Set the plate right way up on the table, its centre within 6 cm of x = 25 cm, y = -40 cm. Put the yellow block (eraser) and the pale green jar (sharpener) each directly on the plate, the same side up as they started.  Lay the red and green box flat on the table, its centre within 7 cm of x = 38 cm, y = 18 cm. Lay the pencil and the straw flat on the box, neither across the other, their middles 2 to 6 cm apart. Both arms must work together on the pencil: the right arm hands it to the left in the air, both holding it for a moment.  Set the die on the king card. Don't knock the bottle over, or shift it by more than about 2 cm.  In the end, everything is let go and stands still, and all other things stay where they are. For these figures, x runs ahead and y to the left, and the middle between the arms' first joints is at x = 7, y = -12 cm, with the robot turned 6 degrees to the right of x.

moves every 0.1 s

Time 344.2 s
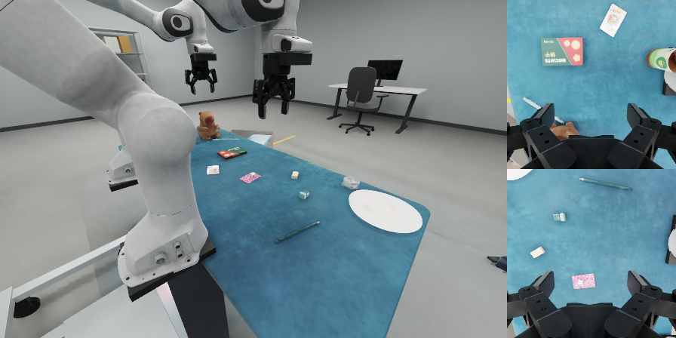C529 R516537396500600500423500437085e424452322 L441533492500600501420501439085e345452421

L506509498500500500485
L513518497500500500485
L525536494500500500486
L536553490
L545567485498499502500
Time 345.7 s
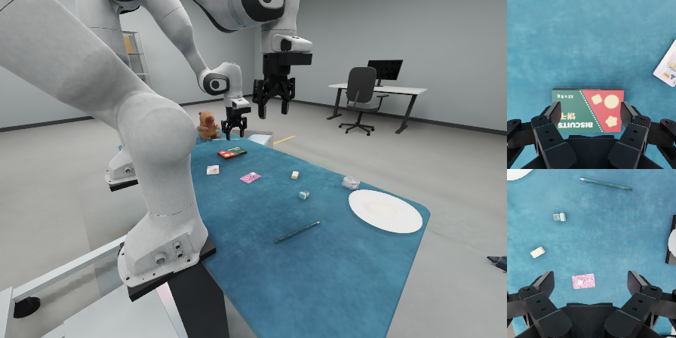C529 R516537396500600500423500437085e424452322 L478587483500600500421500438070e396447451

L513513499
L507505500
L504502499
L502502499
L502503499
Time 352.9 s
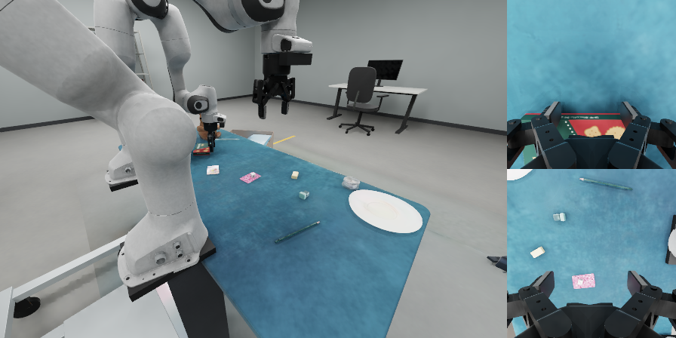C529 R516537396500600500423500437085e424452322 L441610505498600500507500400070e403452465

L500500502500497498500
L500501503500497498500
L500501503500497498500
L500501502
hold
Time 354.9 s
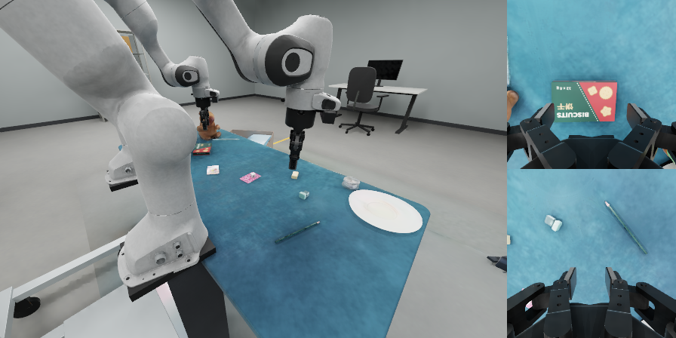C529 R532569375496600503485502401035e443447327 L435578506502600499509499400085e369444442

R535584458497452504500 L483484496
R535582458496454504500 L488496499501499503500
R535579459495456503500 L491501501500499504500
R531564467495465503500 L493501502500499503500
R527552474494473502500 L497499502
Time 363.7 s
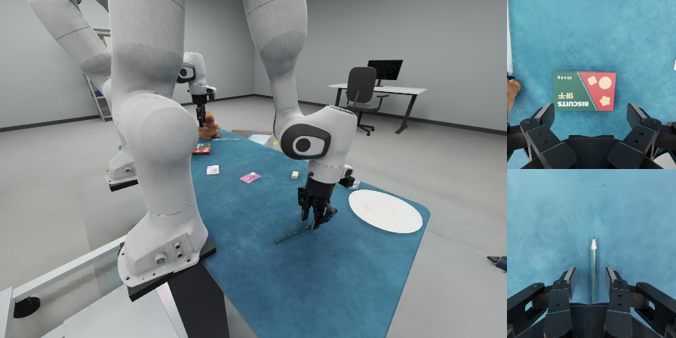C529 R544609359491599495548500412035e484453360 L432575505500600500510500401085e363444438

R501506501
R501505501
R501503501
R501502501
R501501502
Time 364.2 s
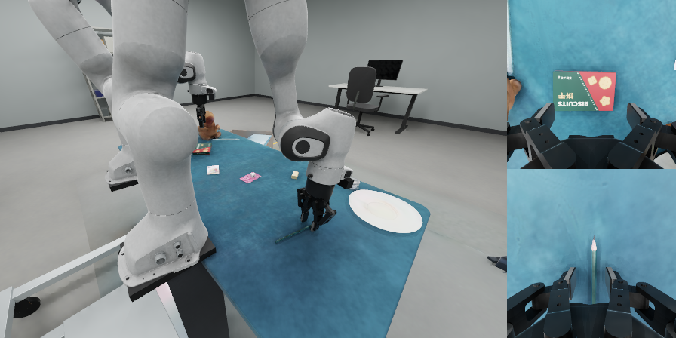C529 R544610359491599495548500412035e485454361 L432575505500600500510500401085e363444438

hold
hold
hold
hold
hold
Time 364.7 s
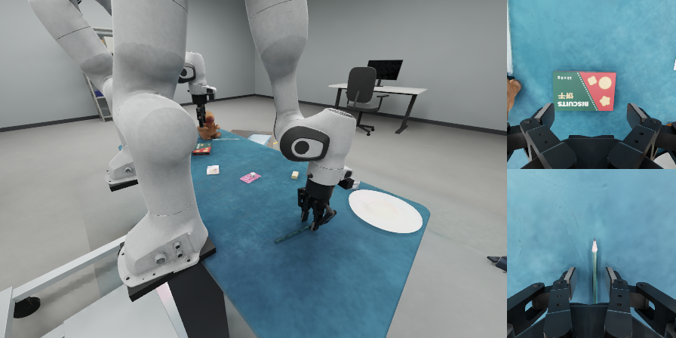C529 R544610359491600496547501412035e485454361 L432575505500600500510500401085e363444438

hold
hold
R500500500500500500465
R500500500500500500465
R500500500500500500468
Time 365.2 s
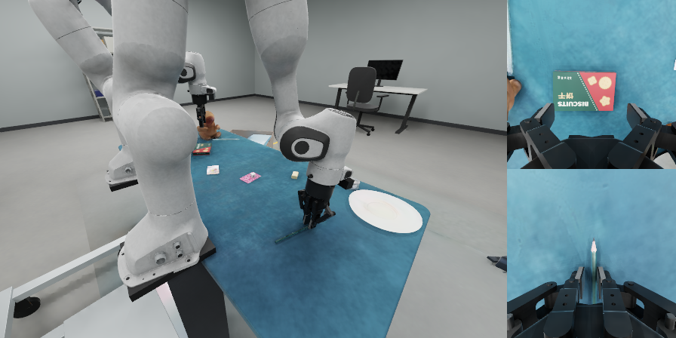C529 R545610359491600496548501412011e485454361 L432575505500600500510500401085e363444438

R500500500500500500484
R500500500500500500494
R500500500500500500493
R500500500500500500493
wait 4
R500488500
R500476500
R494457509
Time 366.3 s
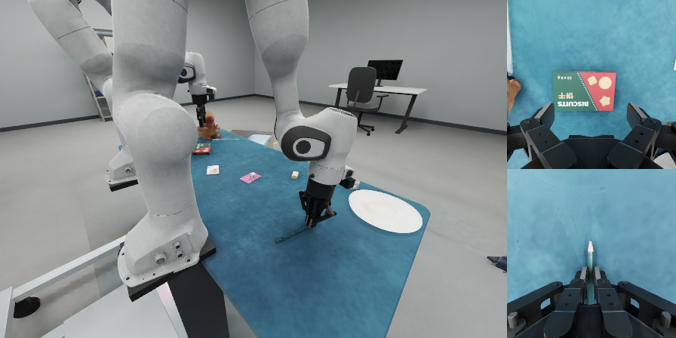C529 R546609358492599495549499413006e484453359 L432575505500600500510500401085e363444438

R486439520
R471437545506501503493
R457443564511500504493
R446457573513498506493
R440471575512497507493
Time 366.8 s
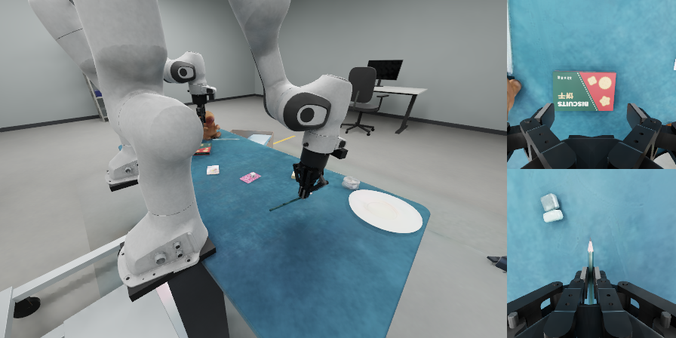C529 R539592376488599501551507414006e470447349 L432575505500600500510500401085e363444438

R439480576512498508493
R441485575511498508493
R443485573511498509493
R444484572511497509493
R446482572511496509493 L507498490497497499465
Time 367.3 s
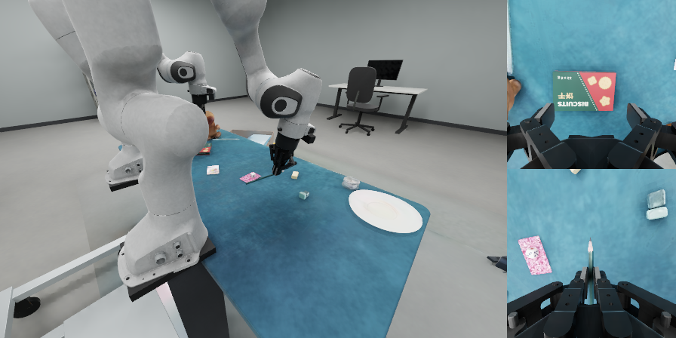C529 R520589406479597515553524418006e464446350 L432575505500600499511499401084e363444438

R448480572512495508493 L514497481495494498465
R450480573512495508493 L527494463490489496467
R451481572511495508493 L537491448485485495483
R452483572511495509493 L546488435481482494500
R454486572510494509493 L550485430480480494500
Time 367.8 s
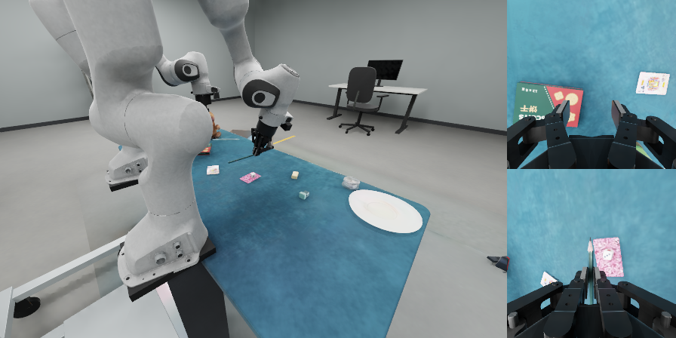C529 R502582435469591529553542426006e462446355 L444575490510598485526483405050e363444439

R458490568509494508493 L552483428479479494500
R462493564508495507493 L552482428478478494500
R471495551505496506493 L550482429478479494500
R478497539504496505493 L549482431479479494500
R487497522502497504493 L542490442483483495500
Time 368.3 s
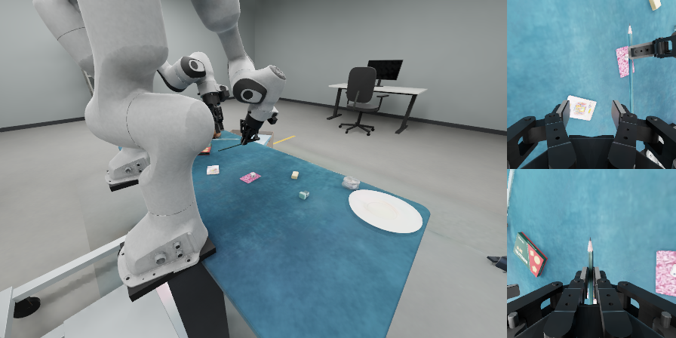C529 R489580456462585535554552433006e461448364 L463570465527589464546455424050e364444442

R494497510501498503493 L535498452487486497500
R497497503 L526510465492491499500
R497495500 L520521473495495501500
R497495500 L517526479498498502500
R497495500 L516528483
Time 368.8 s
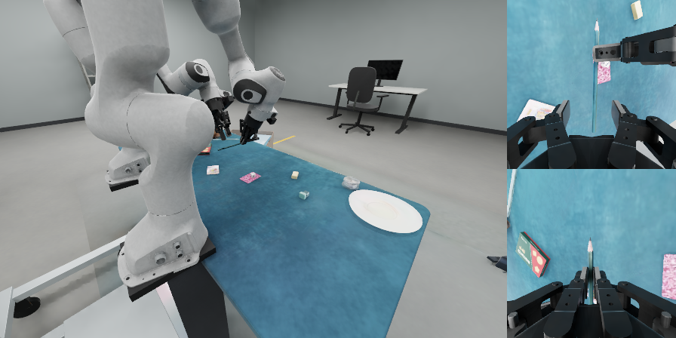C529 R488580458461585535554552434006e462448366 L471574453534585459553447434050e370444445

R498495500 L516524486
R499496499 L515519488
R500497498 L513511491
R500498498 L510504494
R499498499 L508499496
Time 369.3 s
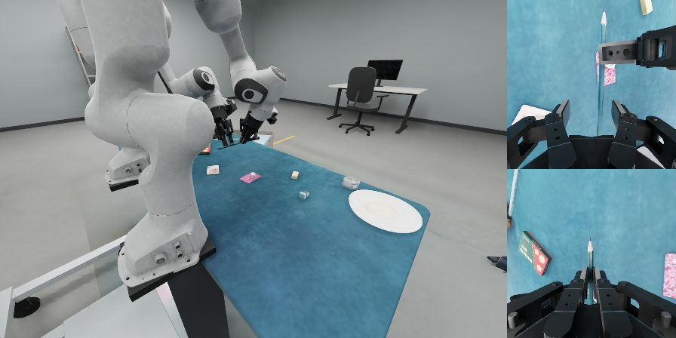C529 R488580458459584535553553434006e462448366 L473581450532585459554448434050e381444446

R498498499 L507496496
R498498499 L507496496
R498498499 L506496495
R499498499 L505497496
R500498499 L504498497
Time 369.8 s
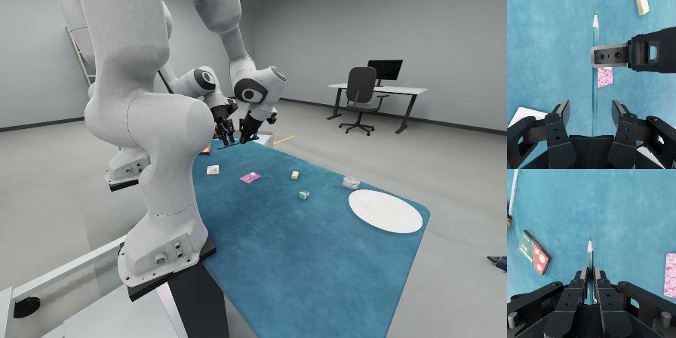C529 R488580458459584535554553435006e462448366 L474580449532585459553447434050e381444446

R500498499 L502499499
R500499498
hold
R499500498
R499501498
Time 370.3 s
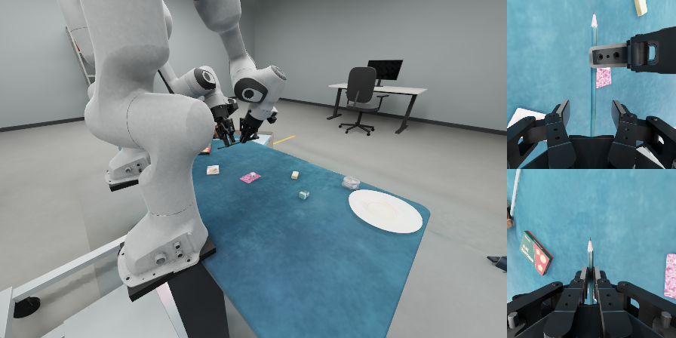C529 R488579458459584536554554435006e462448365 L475580449533585459553447434050e381444446

R499501498
R499501498
hold
hold
hold
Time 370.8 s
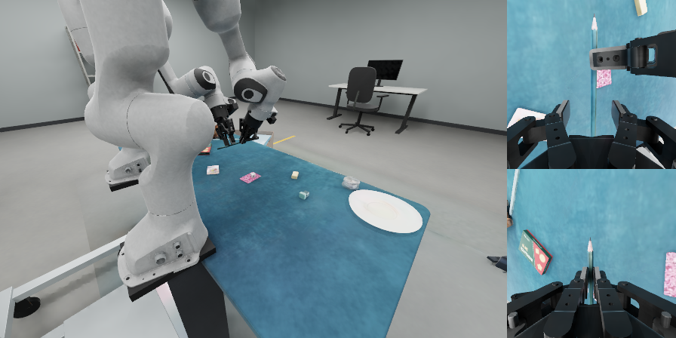C529 R488579457459584535553553435006e462448365 L475580449533585458553447434050e381444446

hold
hold
L500500500500501500460
L500500500500501500460
L500500500500500500460
L500500500500500500467
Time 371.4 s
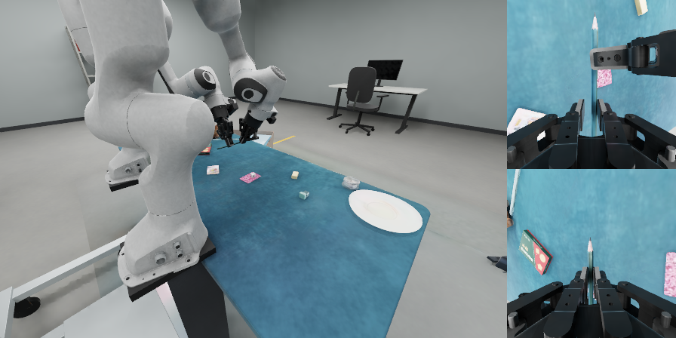C529 R488579457459584536554553435006e462448365 L475580449533585458553447433012e381444446

L500500500500500500483
L499500502500500500492
L499500502500499500494
L499500502500499500494
L499500502500499500494
L499500502
L499500502
L499500502
L499500502
L499500502
L499500502
L499500502
L499500502
L499500502
L499500502
L499500502
L499500501
R501500499500500500533 L499500501
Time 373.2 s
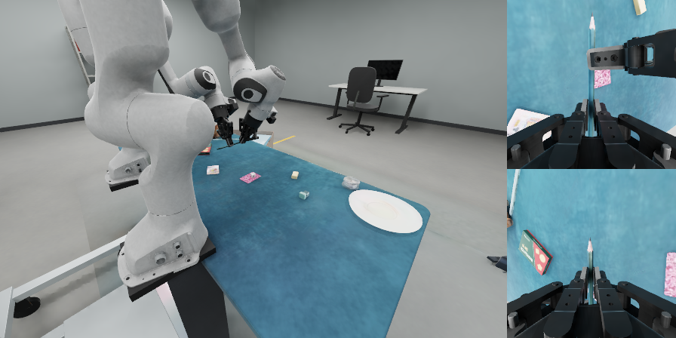C529 R488579458460584535554553435006e462448365 L475580449533585458552447433006e381444446

R501500499500500500533
R501500499500500500532 L499500501
R500500500501500500519 L499500497
R498499501501499500506 L501499492
R498499501 L502498491
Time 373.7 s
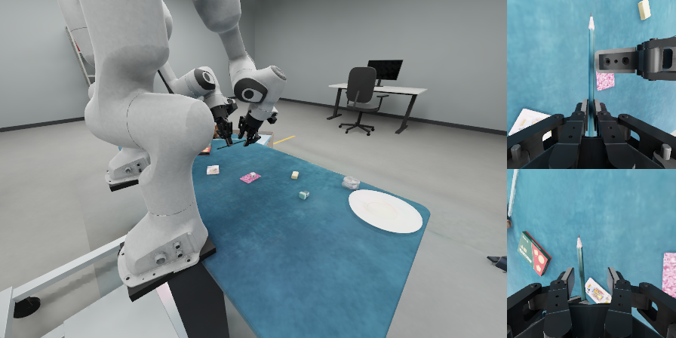C529 R489580457460585535553553434039e462448365 L474581451534585460554447434006e381444446

R498499501 L502498491
R498499501 L502498492
R498499501 L502498494
R498499501 L501498497
R498499501 L501498499
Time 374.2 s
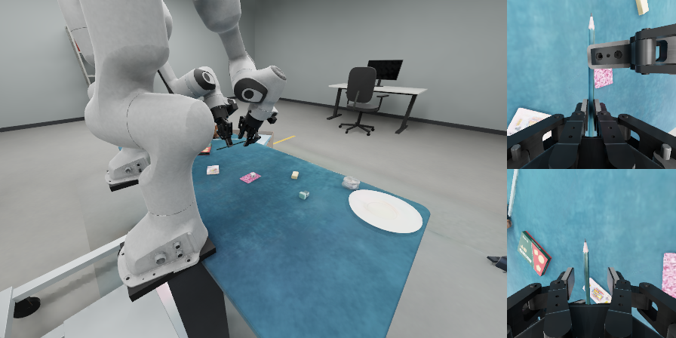C529 R489579457460585535554553434039e462448365 L474581449533585459553447433006e381444446

R498499501 L501498500
R503488496 L501498500
R508477491 L501498500
R516469475494501495500 L501498500
R524463459488503490500
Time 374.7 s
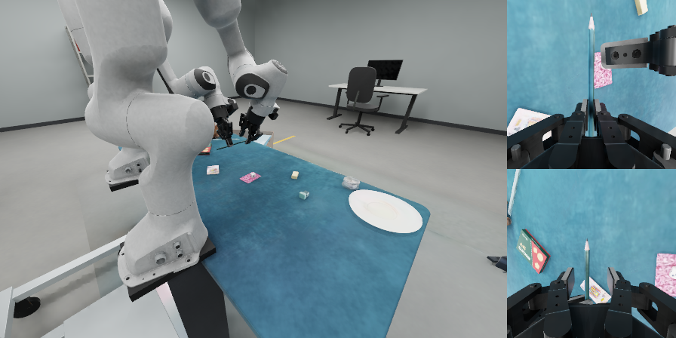C529 R492575455463587532558549434039e461447360 L475580449533585459553447433006e381444446

R523470447481505481500 L493501510501495503494
R514479457484505484500 L492502510501495503494
R509489455481505479500 L485504520502490506494
R506497468485504484500 L485504518503492505494
R508502469484505483500 L471508534505484510494
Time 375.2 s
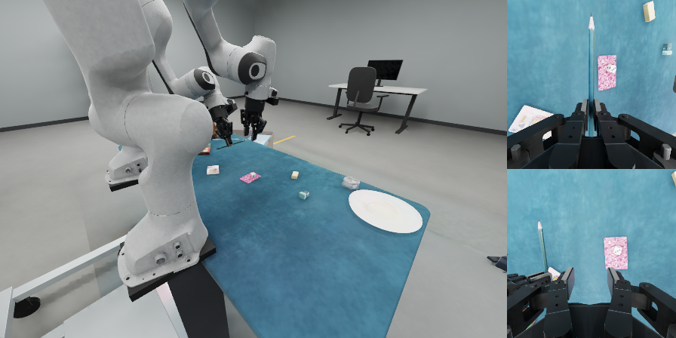C529 R497568440485598513564520426039e455444345 L474581452533586460558448437006e381444446

R511502470484505483500 L459510548508477514494
R510502476488505487500 L447513562510469518494
R506500485493504493500 L440513569510465519494
R504499491497503497500 L438513570511463519494
R505499494497503498500 L438513570511463520494
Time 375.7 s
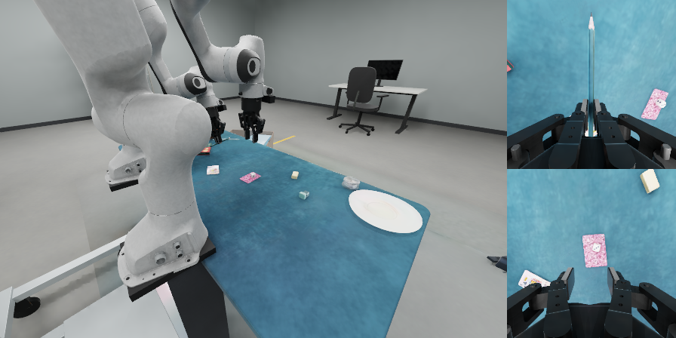C529 R499569434499600502565502424039e452444343 L455587476522596481589473464006e377443445

R505499495498503498500 L439513569511463520494
R504499495498503499500 L441514568511463520494
R502499497498502499500 L448518561510467517494
R501499498 L455524553509472515494
L470535535506483510494
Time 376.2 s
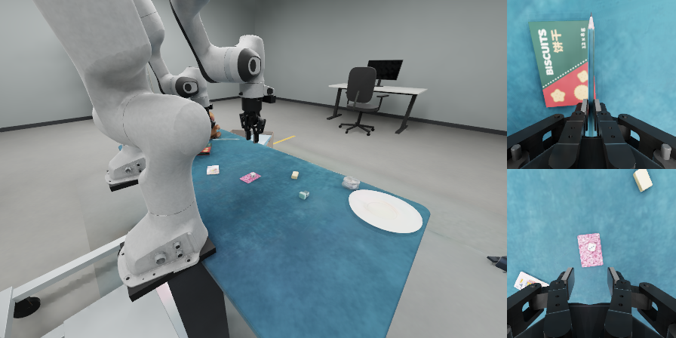C529 R500569432500600500563500422039e452444343 L434591499503600498600497503006e379444445

L484544521503491505494
L496542509500496502494
L502536503
L505529502
L506522504
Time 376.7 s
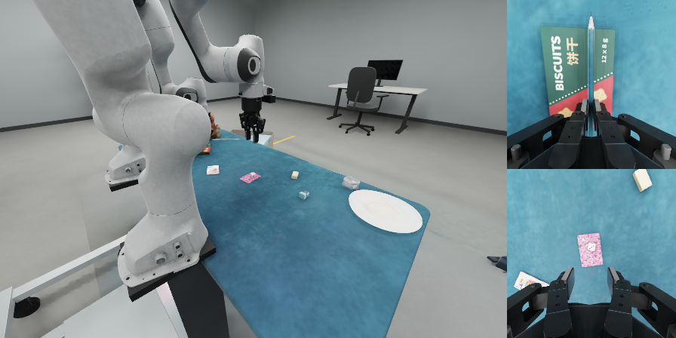C529 R499568432500600500563500422039e452444342 L431602502501600499600500508006e388446457

L505515504
L504511504
L503508504
L503506503
L502506503
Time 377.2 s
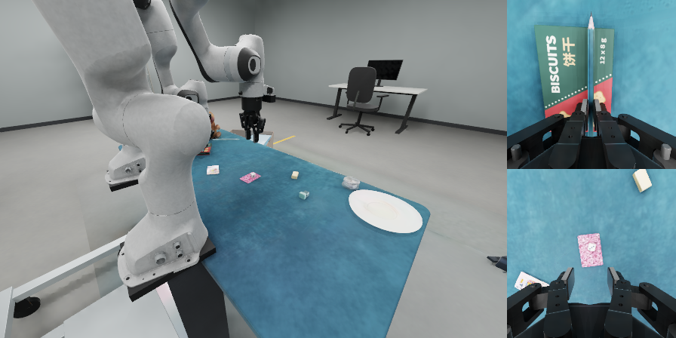C529 R500568432500600500563500422039e452444342 L431604503500600499600500508006e391447460

L502506503
L501506503
L501505502
L501503501
hold
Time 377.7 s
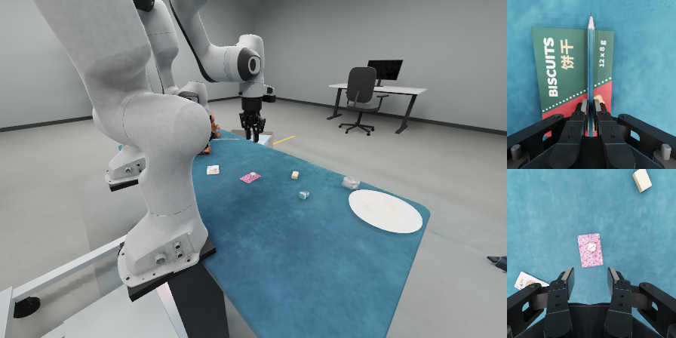C529 R500568432500600500563500422039e452444342 L432605503500600499600500509006e392447462

hold
hold
hold
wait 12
L499499500501500500518
L499499499500500500518
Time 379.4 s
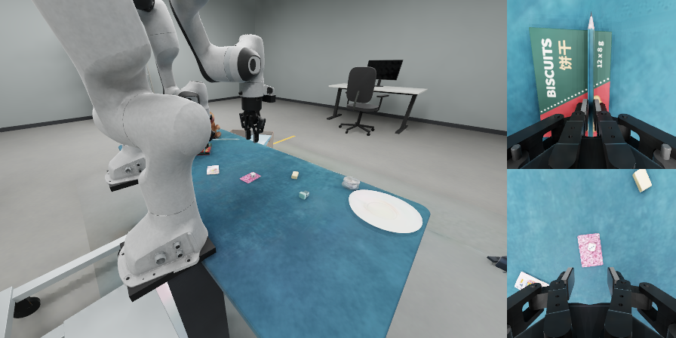C529 R500568432500600500563500422039e452444342 L432605503500600500600500509006e392448462

L498500499500500501518
L498500499500500501507
L498500499
L498500499
L498500500
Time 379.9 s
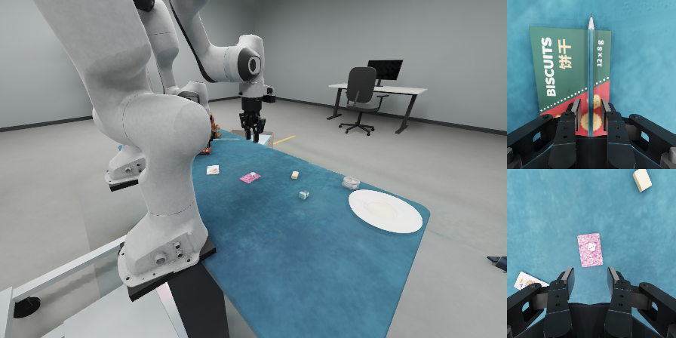C529 R500568432500600500563500422039e452444343 L432605503500600500600500509024e392448462

L498500500
hold
hold
hold
L501487499
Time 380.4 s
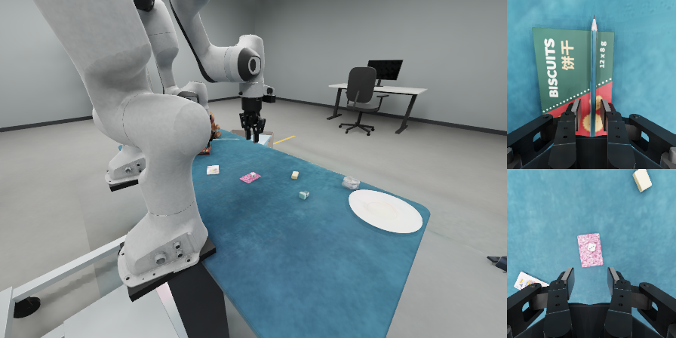C529 R500568432500600500563500422039e452444343 L431605503500600500600500509024e391447461

L501474499
L512463510500506499512
L523457521500512498512
L537468533500527498511
L546483541499539498500
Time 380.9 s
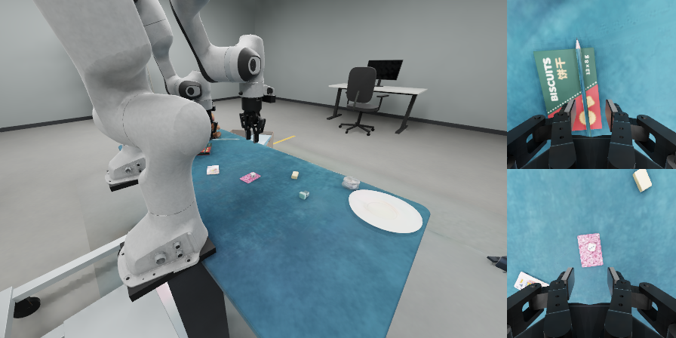C529 R500568432500600500563500422039e452444343 L435594507499600501600501497036e385445452

L549500545498547499500
L550514548497550500500
L547524552496551501500
L545530556496552502500
L540532561497553502500
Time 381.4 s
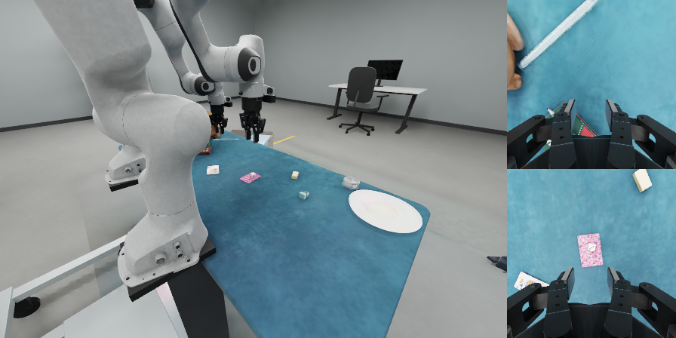C529 R500568432500600500563500422039e452444343 L450590523500600502579501439036e392448461

L534532565497553502500
L526532567497553501500
L521532568497553501500
L516529558497545500500
L513527549497538500500
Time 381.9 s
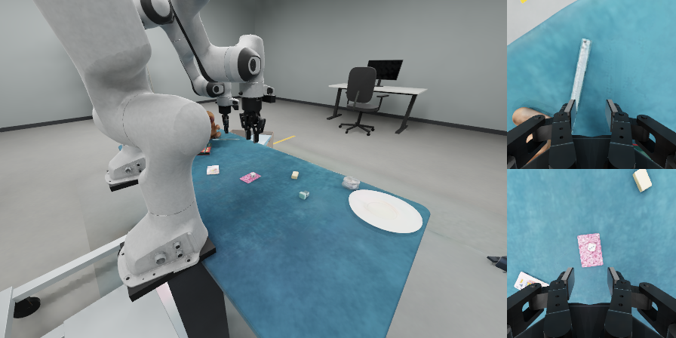C529 R500568432500600500563500422039e452444343 L457597548498600502520503402036e401457479

L512523530497524499500
L511518516497514499500
L510515507497507498500
L509513503497505498500
L508512502498504498500
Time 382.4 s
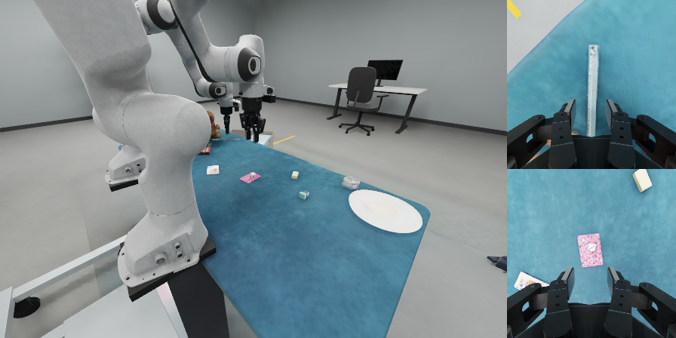C529 R500568432500600500563500422039e452444343 L458599553498600502505502400036e402460484

L507512503498503499500
L506511504498502499500
L504509504
L503506503
L501502501
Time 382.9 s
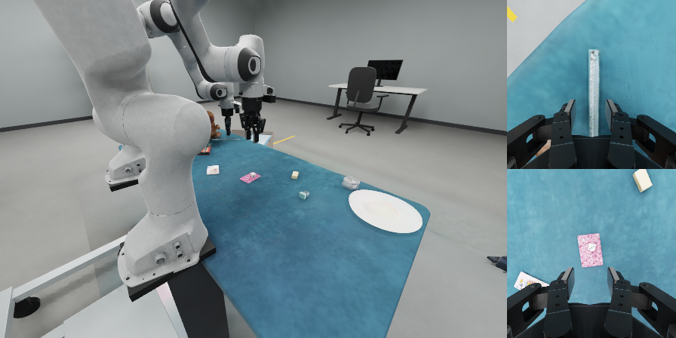C529 R500568432500600500563500422039e452444343 L460602554499600500503500400036e402463487

hold
L500497498
L500497498
L499497498
L499497498
L499497498
L499497498
L499497498
L499497498
L499498498
L498499497
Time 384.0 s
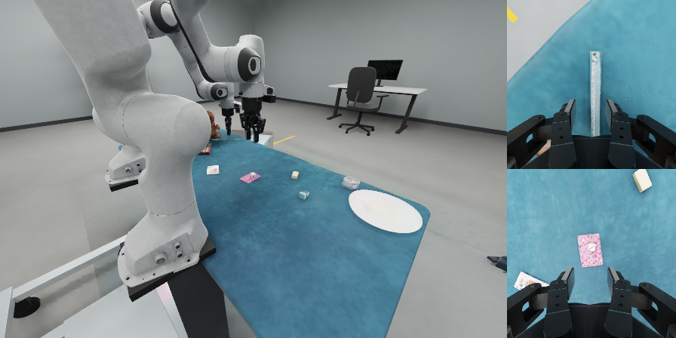C529 R500568432500600500563500422039e452444343 L460602554500600500503500400036e402463488

L498500497
L498500497
L499500498
hold
hold
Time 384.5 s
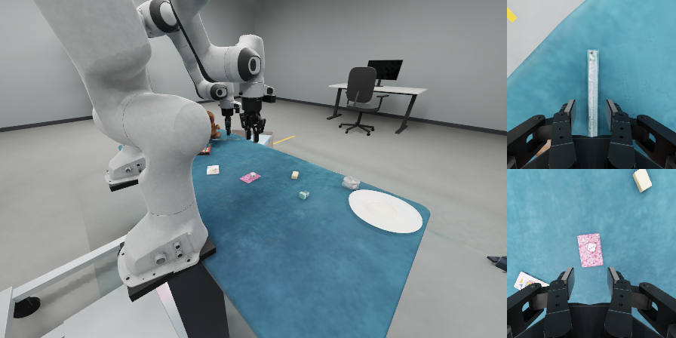C529 R500568432500600500563500422039e452444343 L460602553499600500503500400036e402462487

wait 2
L499503501
L498506501
L498508502
L498510502
L499512503
L500513503
